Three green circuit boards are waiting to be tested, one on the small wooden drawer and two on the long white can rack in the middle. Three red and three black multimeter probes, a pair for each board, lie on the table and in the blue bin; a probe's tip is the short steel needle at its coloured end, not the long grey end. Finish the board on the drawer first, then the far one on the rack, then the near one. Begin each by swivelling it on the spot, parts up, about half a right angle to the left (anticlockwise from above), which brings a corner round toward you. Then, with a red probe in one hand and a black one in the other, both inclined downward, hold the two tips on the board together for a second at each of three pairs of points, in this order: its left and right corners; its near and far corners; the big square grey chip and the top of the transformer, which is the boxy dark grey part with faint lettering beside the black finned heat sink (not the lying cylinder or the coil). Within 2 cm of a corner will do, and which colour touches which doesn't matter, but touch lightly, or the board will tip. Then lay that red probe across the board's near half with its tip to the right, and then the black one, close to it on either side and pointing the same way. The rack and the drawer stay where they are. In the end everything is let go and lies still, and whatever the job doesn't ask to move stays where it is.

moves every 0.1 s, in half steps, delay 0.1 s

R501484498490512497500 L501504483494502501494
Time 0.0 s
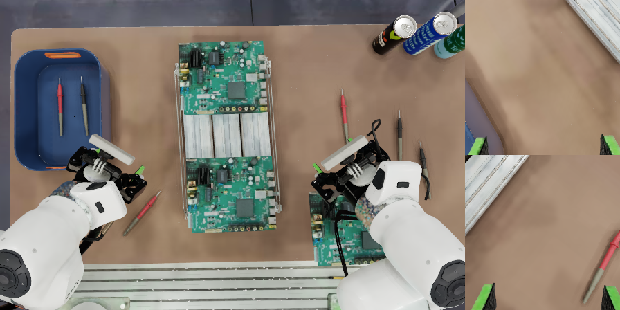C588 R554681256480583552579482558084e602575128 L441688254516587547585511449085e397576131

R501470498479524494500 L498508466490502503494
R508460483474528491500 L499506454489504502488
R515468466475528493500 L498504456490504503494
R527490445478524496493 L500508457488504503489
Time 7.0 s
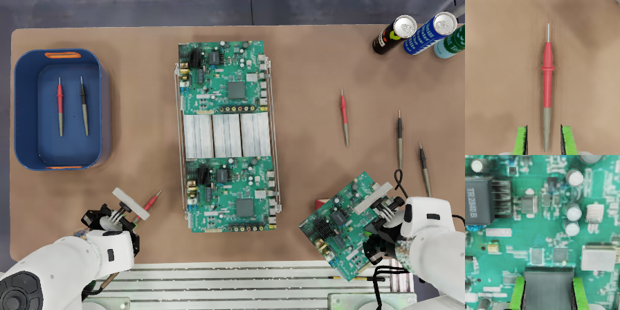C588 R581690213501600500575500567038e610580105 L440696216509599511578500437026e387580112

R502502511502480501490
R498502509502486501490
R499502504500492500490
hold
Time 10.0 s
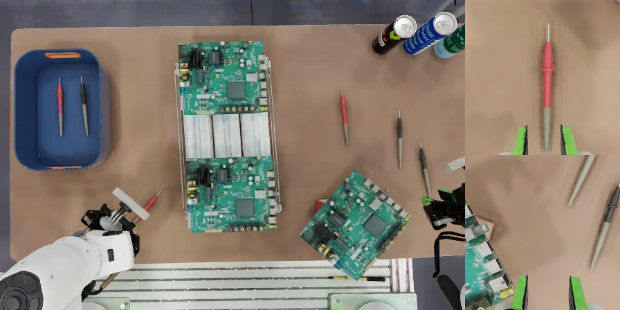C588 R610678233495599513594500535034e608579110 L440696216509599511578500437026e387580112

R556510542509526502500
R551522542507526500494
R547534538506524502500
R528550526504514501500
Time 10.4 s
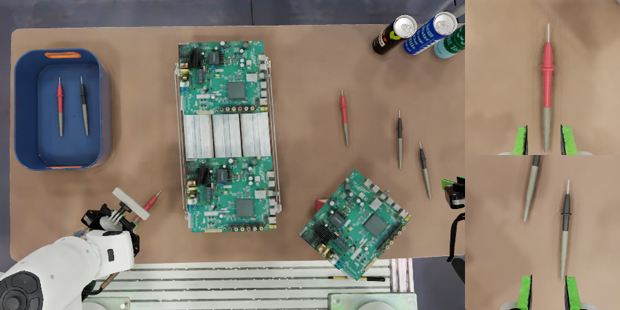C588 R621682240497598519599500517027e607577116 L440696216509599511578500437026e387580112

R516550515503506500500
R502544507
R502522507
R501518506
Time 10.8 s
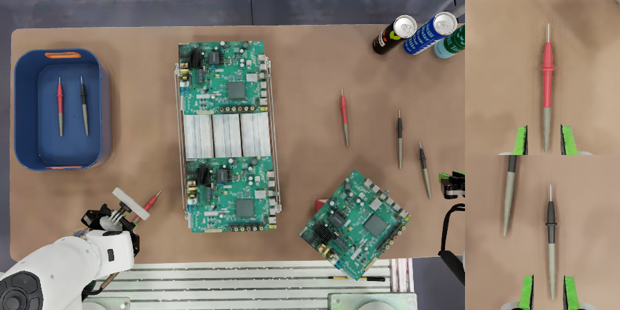C588 R623690242498598520599499514027e607576123 L440696216509599511578500437026e387580112

R498520503
R498526503
R498522506
R499516504
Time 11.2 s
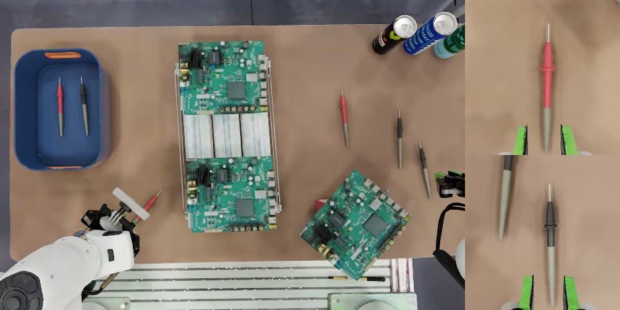C588 R623694242498598520599499514027e607575126 L440696216509599511578500437026e387580112

R498516503
R498518503
R498518506
R499510504
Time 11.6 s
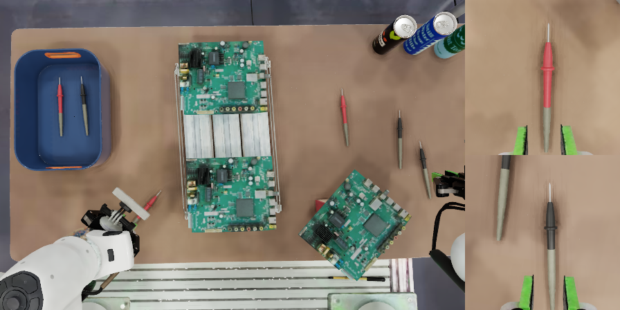C588 R623697242498598520599499514027e607575128 L440696216509599511578500437026e387580112

R498504503
hold
hold
hold
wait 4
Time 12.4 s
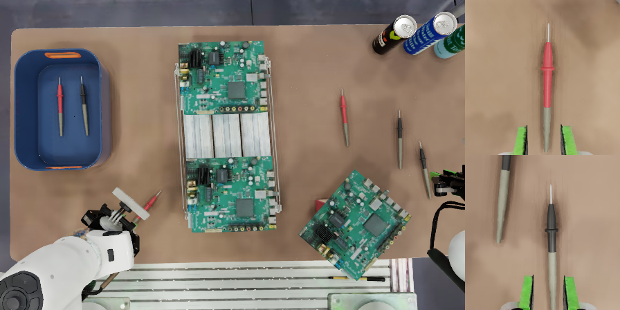C588 R623697242497598520599500514027e607575130 L440696216509599511578500437026e387580113

R503520502 L508520506506504495500
R505538504500496500500 L516540512514506488500
R504536505 L512538507510502490500
R501528506 L508534503505500494500
R500522503 L510522507502502497500
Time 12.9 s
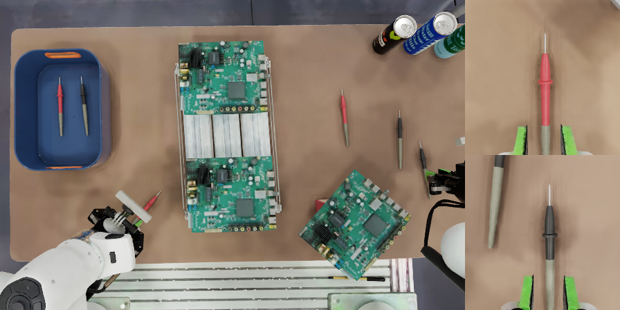C588 R623703243497598520599500516027e608575135 L442702217515597518576500436026e388579117

R503530500500498500500 L509534504504502495500
R503522502 L504526501
R500514503 L503514502
R500512500 L502512501
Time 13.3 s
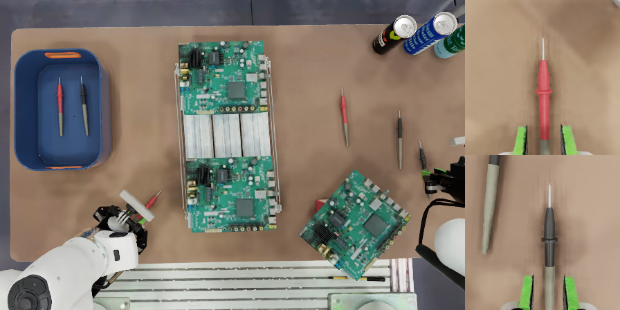C588 R624707243497598520599500517027e608575138 L443707217517597519576500435026e390578122

R500518500 L502518501
R500518500 L502518501
R500514503 L503516500
R502514501 L503516500
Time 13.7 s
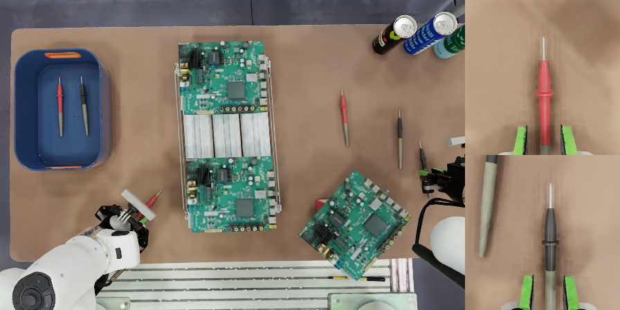C588 R624710243497598520599500517027e608575141 L443710218517597519576500435026e391577125

R500514500 L502516501
R500508500 L502508501
hold
hold
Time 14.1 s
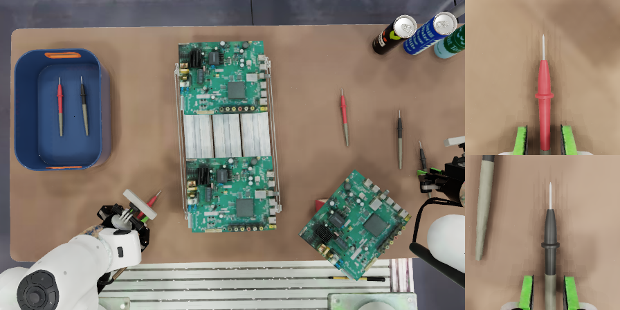C588 R624712243497598520599500517027e608575142 L443712218517597519576500435026e392577127

hold
hold
R500502500
hold
R500504500500498500493 L500500500500500500494
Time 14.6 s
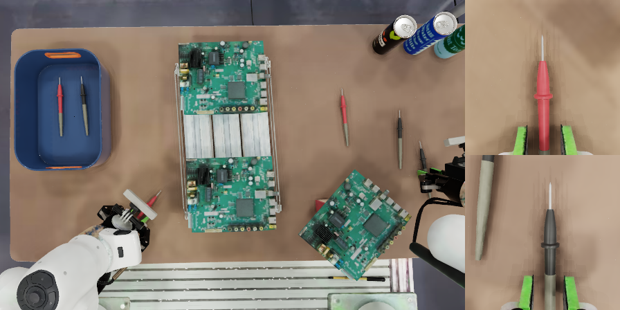C588 R624712243497598520599500517027e608575142 L443712218517597519576500435026e392577127

R500504500500498500493 L500500500500500500494
R500504500500500500475 L500500500500500500476
R500502500500500500481 L500500500500500500481
R500502500500500500483 L500500500500500500483
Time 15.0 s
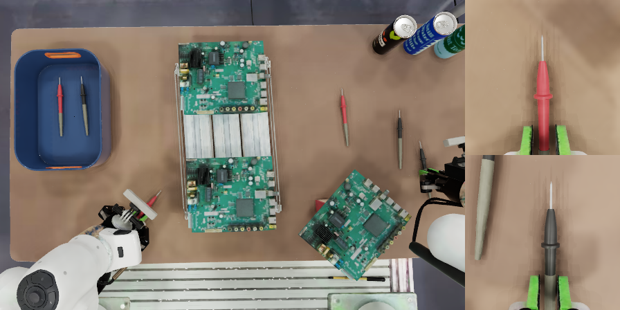C588 R624712243497598520598500518011e608575143 L443712218517597519576500435011e392577127

R500502500500500500490 L500500500500500500490
R500502500500500500490 L500500500500500500490
R500502500500500500490 L500500500500500500490
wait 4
R500474500 L500452500
R500446500 L500404500
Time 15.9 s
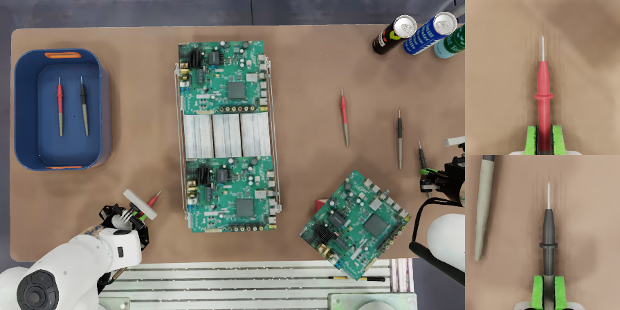C588 R624712243497598521598500518011e608575140 L443711218517597519576499435011e389578122

R501422498 L498370499
R502422494 L495380496
R501432496 L515418496496496502490
R500432497 L532438491492492504490
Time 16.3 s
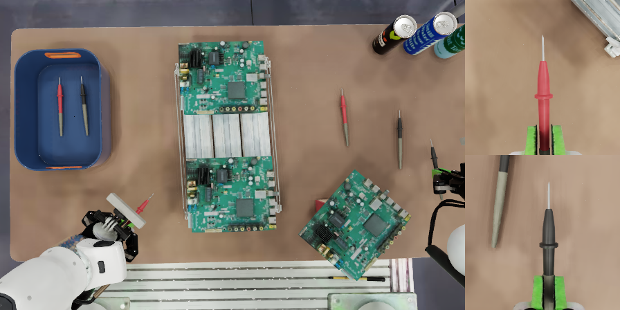C588 R623697244496598521598500518011e608575130 L444686217517597519577499436011e383582107

R500432493 L554466486489490504490
R501436488496502499490 L566480482486488505490
R496452482493502500490 L570494483486488505490
R494460478490500500490 L570494483486486505490
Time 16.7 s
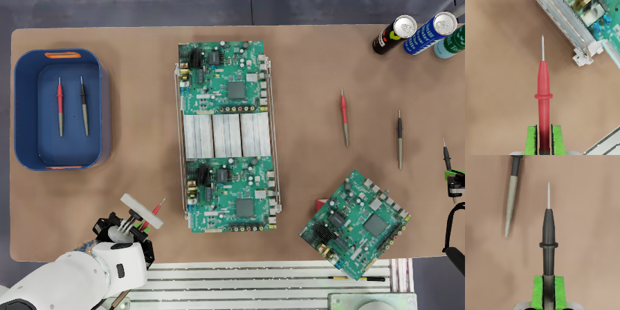C588 R623685242496598519599501517011e608576122 L456681214513598511581496442011e386581110

R490472467487500500490 L569490485486486502490
R489476462486500499490 L569490482485488504490
R487480460484500498490 L570490483483488502490
R487482460484502498490 L570490483486488502490
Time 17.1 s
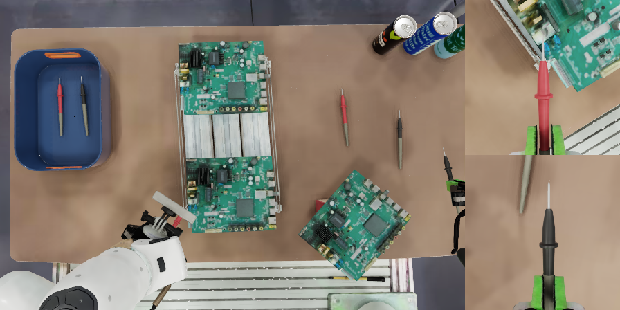C588 R620681236495599509598503518011e607576118 L470679210511599502587492451011e392578118

R487484460483502499490 L568490484484488501490
R487484460483500499490 L569492482486488502490
R487484460483500499490 L572492482484488501490
R486484459486500499490 L573492483486488499490
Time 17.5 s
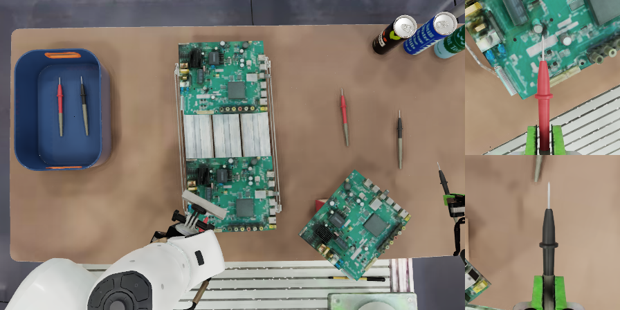C588 R617679228495600497598506517011e606577116 L484677206511599493591487460011e399577127

R483484460486500499490 L569492482486488499490
R484484458484500501490 L569490482486488499490
R486484459483500499490 L570490480484490501490
R486482462483500499490 L570490483486490499490
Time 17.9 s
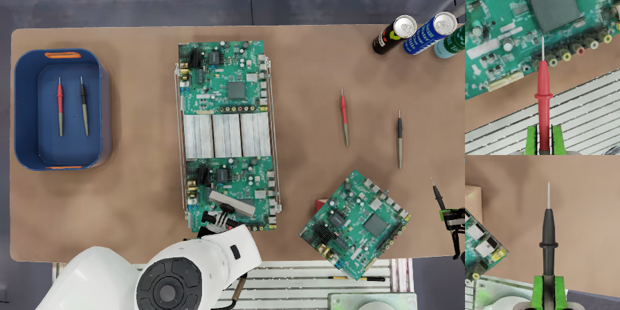C588 R613677220494599486598508517011e606577115 L498675202512598483594483469011e405577135

R485484461483500499490 L572492484486488499490
R485484461484500501490 L572492482484488498490
R485484461486500499490 L570492480484490498490
R483484460486500499490 L570490483485490496490
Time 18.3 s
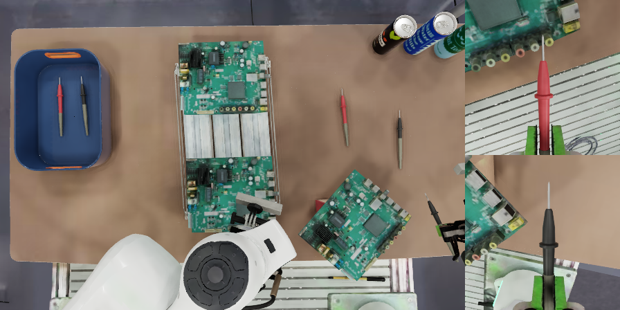C588 R610675212494596474598511517011e606577115 L513673198515595474595479479011e412578143

R483482460484500501490 L572490482485490496490
R486484462484500501490 L569490482487490498490
R493488477490500500490 L543494490491494498490
R493492480491500498490 L536496492494496498490
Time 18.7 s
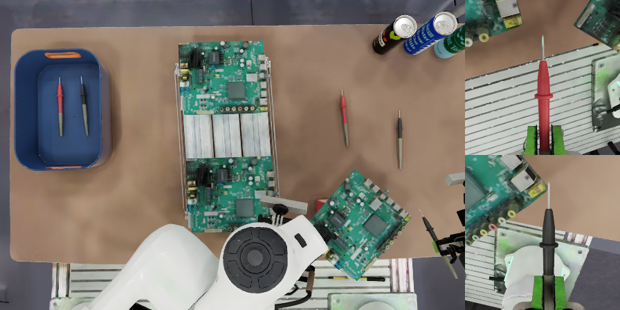C588 R606673205493594465598513516011e606577114 L526672195519592467596475487011e417580149

R494496478491500498490 L534494488492494497490
R493494477491500498490 L542496487492494497490
R494494485494500498490 L532500491494496498490
R498502489 L521506499496496499490
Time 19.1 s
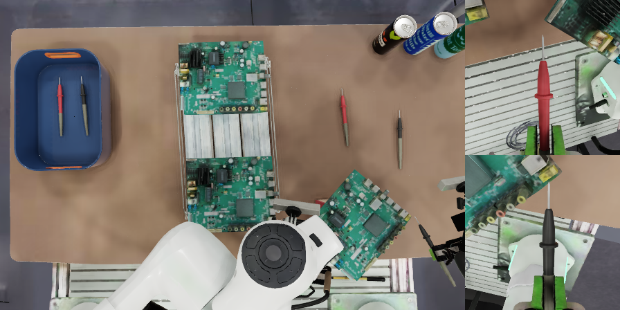C588 R605673202493592460598514516011e606577115 L532671193522590463596473491011e420582152

R500508493 L515510496
R499510494 L515516496498498499490
R501508496498500499490 L514514498
R500506497 L511512498497498498490
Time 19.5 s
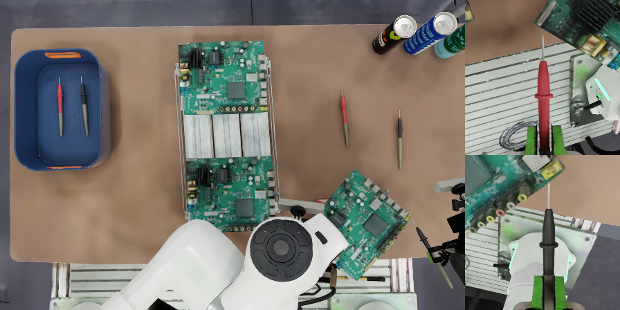C588 R604675201493591460598514516011e606577115 L534673193523590463596473493011e422583154

R501508496 L511512496
R501508496 L512512497
R502502497 L510506497
L506502499
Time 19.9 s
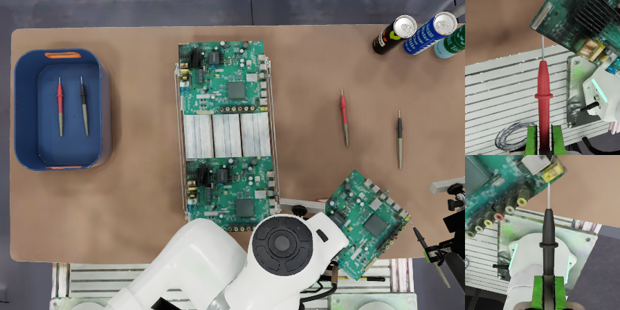C588 R604677201493591459598514516011e606577116 L536675192523589462596472494011e423583155

R501496498
R501496498
R501496498
R501496498
R502498497
hold
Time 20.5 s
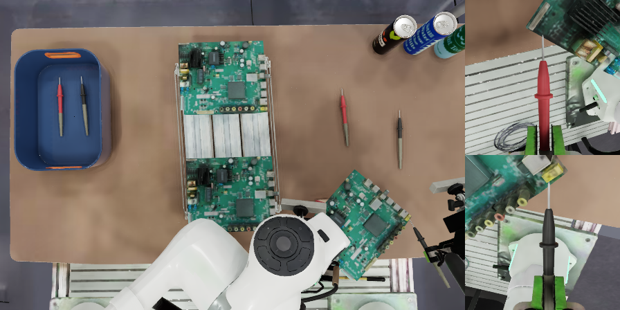C588 R604676200494591459598514516011e606577115 L536675192524589462596472494011e423583155

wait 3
R500504500 L502506501
R500508500499502502490 L502514504
R500512503 L502518504
R499514504 L502516501
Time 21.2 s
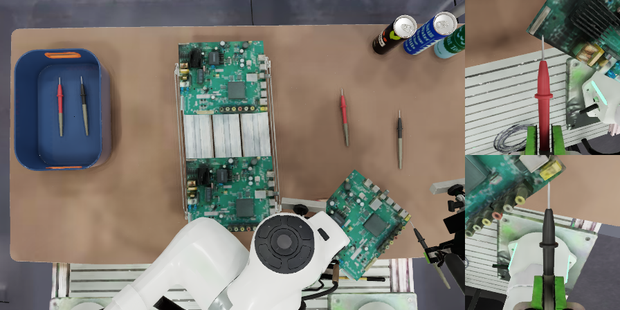C588 R605677200493591459598514515011e606577115 L537677193524589461596472494011e424584156

R498510506 L500508500
R498508503 L500506500
R498506503 L500508500
R499508502 L500508500
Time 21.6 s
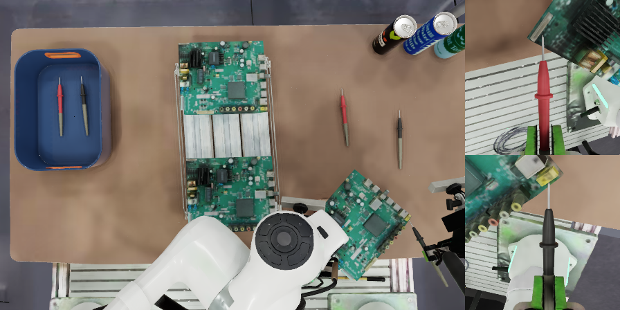C588 R605678200493591459598514515011e605577116 L537679193524589462596472494011e424584156

R499508502 L500508497
R497508500 L500504497
R498508499 L499506494
R498508499 L498506496
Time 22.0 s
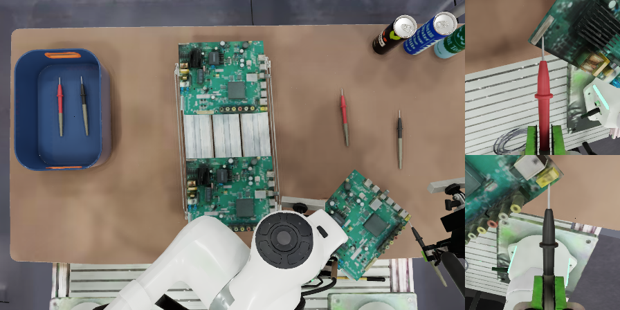C588 R605679200493591459598514515011e605577116 L537680193524589462596472494011e424584156

R497506500 L498504496
R499504502 L498504496
R499504502 L500502497
R499504502
R499504502
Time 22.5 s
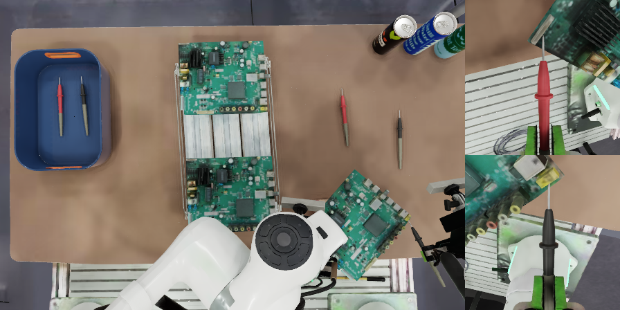C588 R605680200493591459598514515011e606577116 L537680192524589462596472494011e424584156

hold
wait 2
L498500499
hold
L498502499
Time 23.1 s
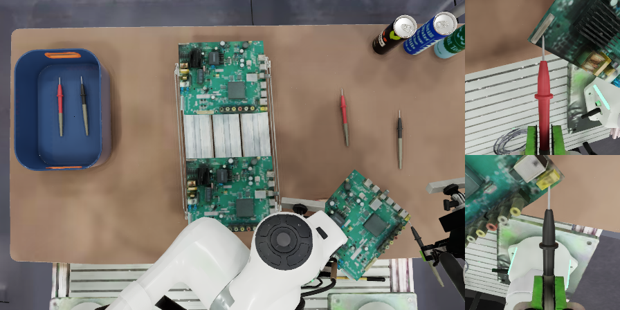C588 R604680200493591459598515515011e606577116 L537680192524589462596472494011e424584156

hold
hold
R500500500
hold
R501500498 L500502500
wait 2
R492470507499502502490 L506470495497502500490
R485440514498502503490 L512442491
R467438530492504507490 L529438479494508501490
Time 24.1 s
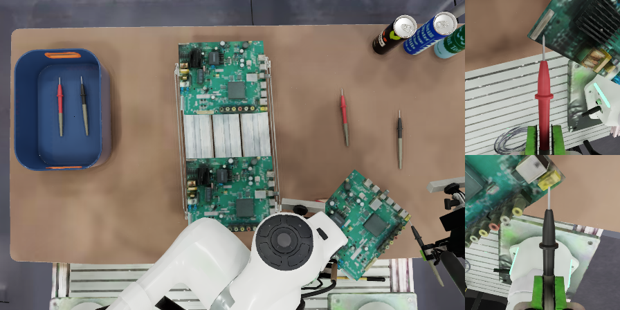C588 R603675201491591459598516514011e606576119 L538676191523589460596472493011e425585157

R455466539490508510490 L537460468493514502490
R449492547488508513490 L546486462492516501490
R452486547490508513490 L550484467492514501490
R452478544493508512490 L545480467494514501490
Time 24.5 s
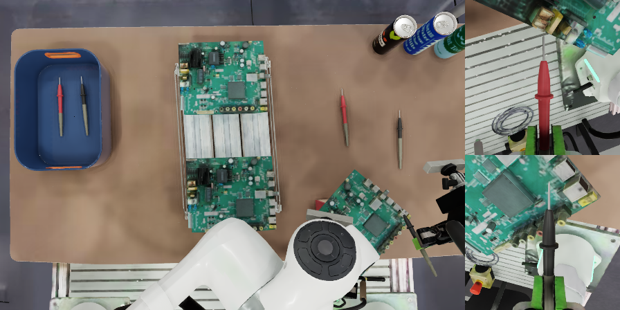C588 R594671210482586453597524507011e605575129 L546671184519586453595472485011e430588159

R450484543493508512490 L545482464496514502490
R449496544492508514490 L548494463497512500490
R449498547492508514490 L545498467499512502490
R472496527497504508490 L526498482499508502490
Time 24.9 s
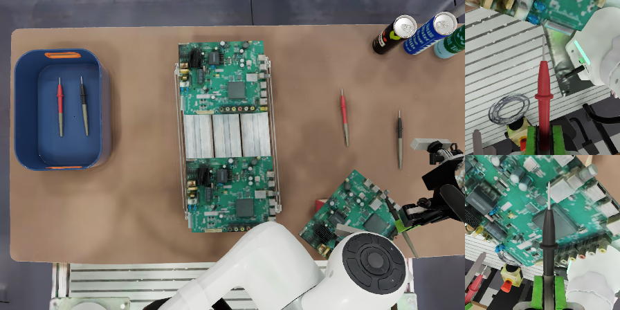C588 R583670220471582451594534500011e604575140 L555670176514585450593471477011e436592162

R477498520498504506490 L523500483499506502490
R473500519500506507490 L522502484500506500490
R467504527498506509490 L530502477501508498490
R481504518498502506490 L520500487
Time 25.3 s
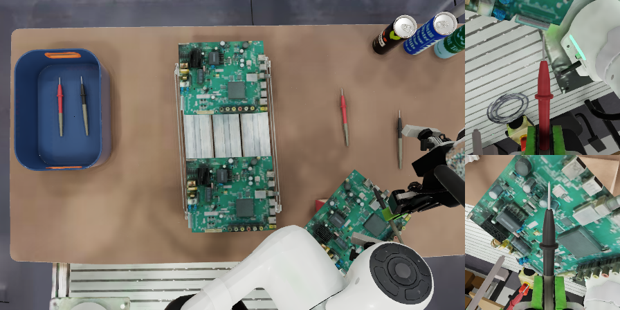C588 R578671224465580451592538496011e604576145 L560671171511585449592472472011e440595164

R490506510 L508504499
R495510504 L502508501500502500490
R492516504500502503490 L506512495
R492516504 L508510496
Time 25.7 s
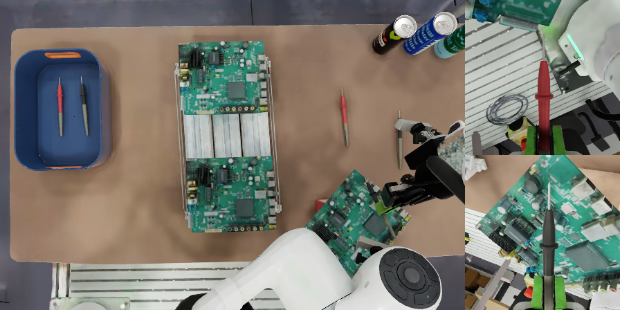C588 R576674226463579451592539495011e603576149 L561674170510585449591472471011e442597164

R494510505 L508506499
R495508504 L506506499
R492510504500500503490 L507508498
R493510502 L505506496500502500490
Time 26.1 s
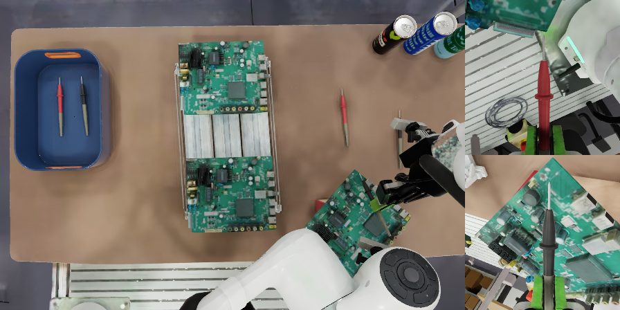C588 R575676227462579451592540494011e603576150 L562676170510585449591472471011e443598164

R496504502 L503500500
L503496502
R498496499 L500494503
R498496499 L502496501
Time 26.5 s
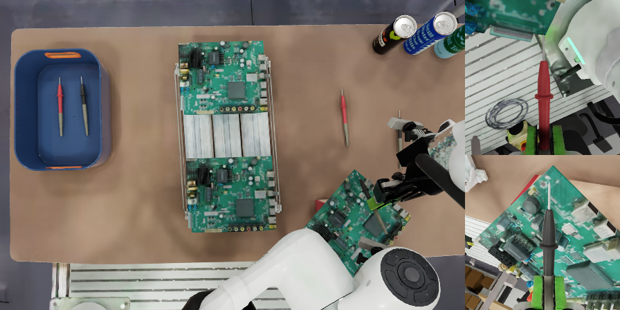C588 R575677227462579451591540494011e603577151 L562677170509585449591472470011e444598165

R498496499 L502496501
R500496500 L502496501
L500496500
hold
hold
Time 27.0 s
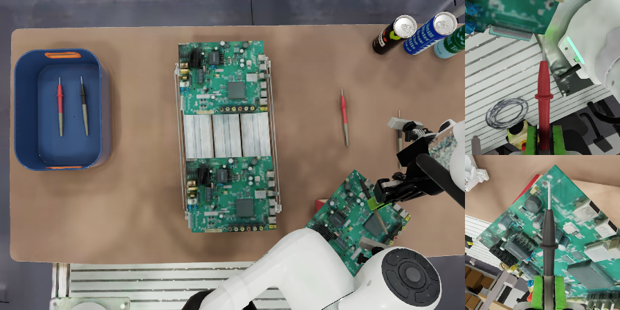C588 R575677227462579451591541494011e603577151 L562676170509585449591472470011e444599165

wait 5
R500506500 L502504501
R500512500 L503510500
R500514503 L504512501
R500514503 L504512501
R500510503 L502508501
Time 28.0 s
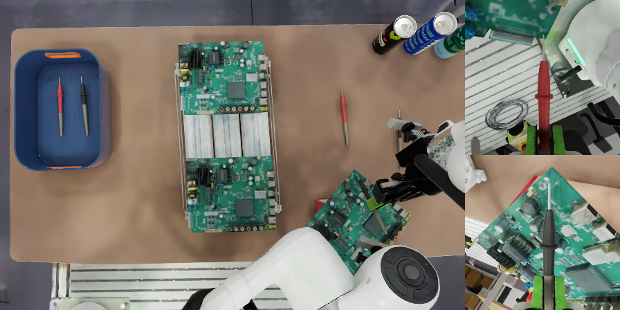C588 R575678227462578451591541494011e603577151 L562678170509585448591472470011e444599165

R499510502 L501506498
R497510500 L501508498
R497510498 L501508496
R497508498 L501508496
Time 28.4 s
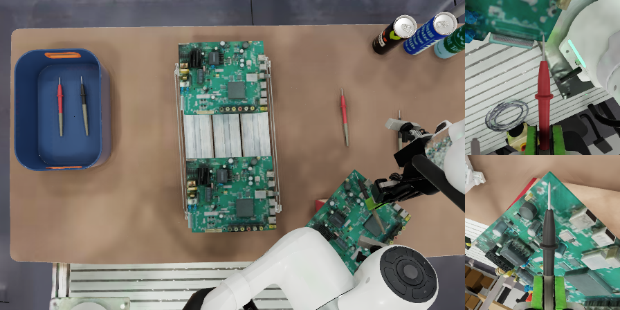C588 R575679227462578451591541494011e603577152 L562679170509585448591472470011e445599165

R498508499 L501508496
R498508499 L500506497
R500506500 L500504500
R500506500
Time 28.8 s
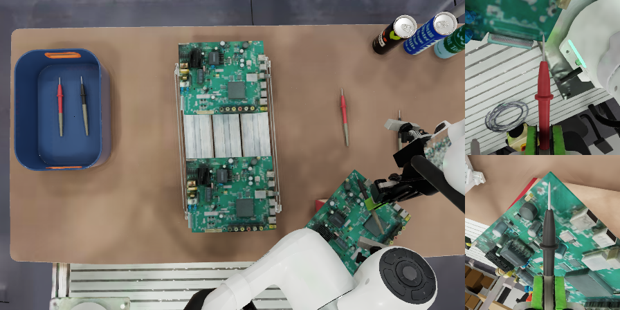C588 R574679227462578451591541494011e603577152 L562679169509585449591472470011e445599165

R500506500
R500506500
R500504500
hold
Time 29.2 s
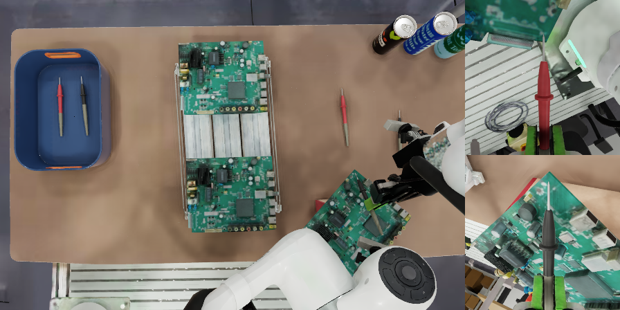C588 R574680226462578451591541494011e603577152 L562679169509585448591472470011e445599165

hold
hold
L500502500
hold
hold
R500502500 L500502500
L498502499
R498502499
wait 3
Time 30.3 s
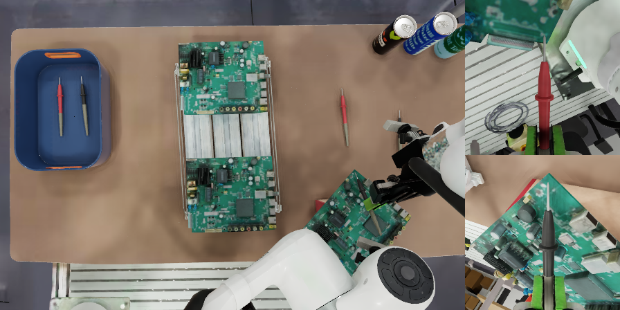C588 R574680226462579451591541494011e603576151 L562680169510585449591472470011e444599165

hold
R506472495499502502490 L491470506
R514442491 L483440512499502502490
R531440479497504500490 L465442523497506500490
R546462469496506499490 L453468532496510502490
R551490463494506501490 L448496536493510502490
